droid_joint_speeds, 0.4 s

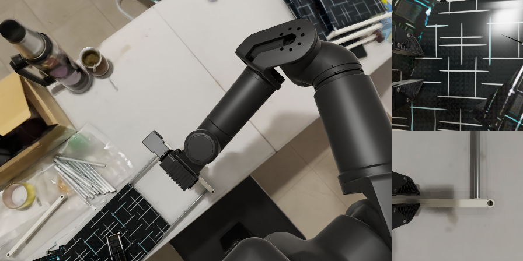R joints -81 -32 117 -122 -151 -3 -68, 255 -48 52, 0 -2 -100, 13 -99 2, 13. L joints -104 111 -142 -122 -15 24 -53, 193 477 28, 1 0 -100, -99 -13 -1, 40. Camera 224 -62 872, 13 -10 -99, -62 -78 0

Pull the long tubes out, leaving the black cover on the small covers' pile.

[-0.04, -0.13, 0.04, -0.05, 0.04, 0.07, 0.04, 1.00, 0.00, 0.00, -0.01, 0.00, 0.00, 0.00, 0.00, 0.63]
